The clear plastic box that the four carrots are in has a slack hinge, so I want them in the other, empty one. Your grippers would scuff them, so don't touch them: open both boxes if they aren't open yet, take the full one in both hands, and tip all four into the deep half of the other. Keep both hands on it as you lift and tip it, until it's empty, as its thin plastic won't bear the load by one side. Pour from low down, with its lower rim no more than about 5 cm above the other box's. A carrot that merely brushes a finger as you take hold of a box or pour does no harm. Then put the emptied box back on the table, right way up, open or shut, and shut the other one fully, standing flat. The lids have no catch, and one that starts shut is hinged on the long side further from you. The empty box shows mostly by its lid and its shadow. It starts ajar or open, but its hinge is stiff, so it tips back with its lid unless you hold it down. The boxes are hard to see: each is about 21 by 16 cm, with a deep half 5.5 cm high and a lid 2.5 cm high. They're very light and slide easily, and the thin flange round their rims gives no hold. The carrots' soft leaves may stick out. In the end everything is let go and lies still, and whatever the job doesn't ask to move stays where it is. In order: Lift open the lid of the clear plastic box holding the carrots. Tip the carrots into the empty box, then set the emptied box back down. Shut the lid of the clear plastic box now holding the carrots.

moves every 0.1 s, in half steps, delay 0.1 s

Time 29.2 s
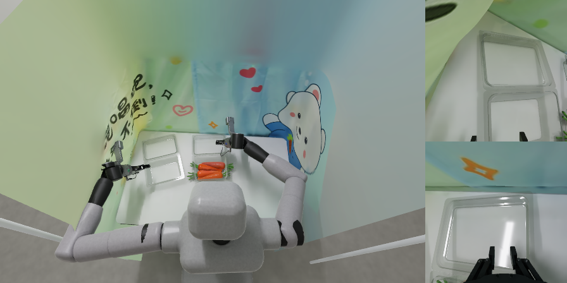C560 R510799418468586540594534504023e589734336 L401788371522588542590465525068e380714265

R533510511495504504500 L507494500e497480510
R535510511494504502500 L504494499497502500500
R527508507 L504496499
R520506508e503508493 L504496499
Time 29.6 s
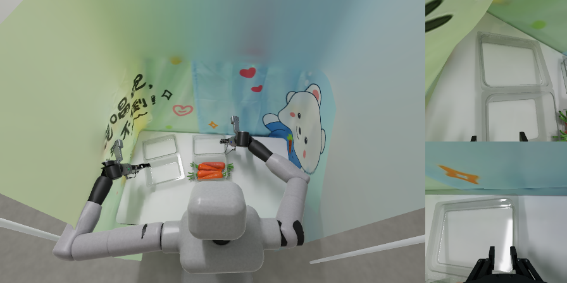C560 R515801420467587538594535501023e590734335 L402787371524588541590464525068e380711266

R517504507498502501500e503508493
R512506503 L503498500
R511506502497500502500 L503496500
R512504503 L503496500499500498500
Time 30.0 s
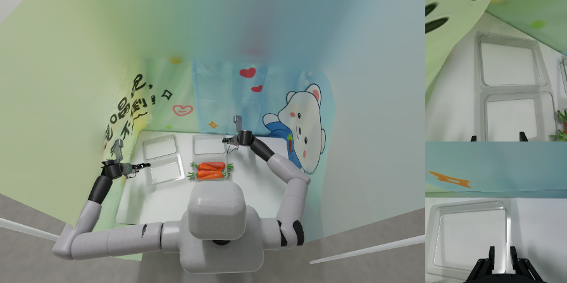C560 R518801421466586537593536500023e591734334 L402787371524588540590464525068e380711267

R515504504497502502500 L503496500
R512504503
R507502503
hold
